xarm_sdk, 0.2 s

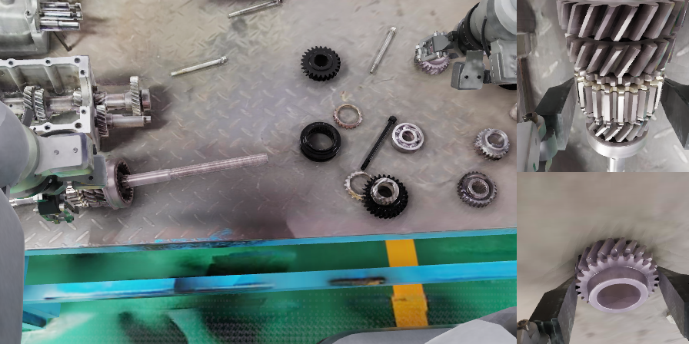R 545 41 13, 42 4 -91, -9 100 0, 59. L 307 652 29, 26 2 -97, -96 -8 -26, 57. Camera 10 389 710, 42 -2 -91, -5 -100 0
right.set_servo_cartesian([545.0, 41.5, 13.2, -179.8, 24.7, -174.7])
right.set_gripper_position(572)
left.set_servo_cartesian([307.4, 652.4, 29.1, -165.1, 0.0, -85.5])
left.set_gripper_position(545)

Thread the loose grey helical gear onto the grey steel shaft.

right.set_servo_cartesian([540.3, 41.5, 30.2, -180.6, 25.5, -173.7])
right.set_gripper_position(182)
left.set_servo_cartesian([307.8, 647.6, 30.8, -165.1, 0.0, -85.4])
left.set_gripper_position(153)
